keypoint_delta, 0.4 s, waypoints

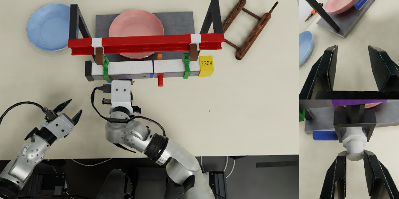R -74 744 244, 2 59 80, 100 2 -4, 20. L -218 729 191, 49 34 80, 63 50 -60, 38. Camera 830, 0 96 28, 100 0 0

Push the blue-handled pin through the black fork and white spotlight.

R498501499482499503523498501 L500500500503502497497497503
